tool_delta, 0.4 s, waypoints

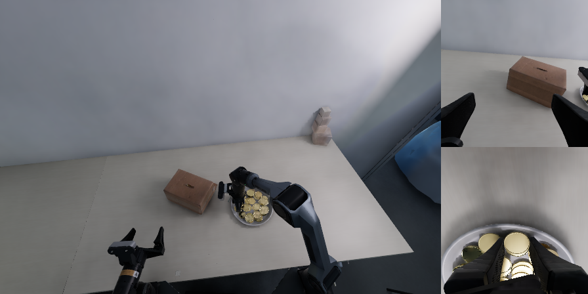R 59 896 412, 1 100 -2, 6 2 100, 33. L -281 721 218, 4 27 96, 99 -12 -1, 100. Camera 915, -2 77 64, 100 3 0

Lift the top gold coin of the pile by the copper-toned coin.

R499499478501499500496 L500500500
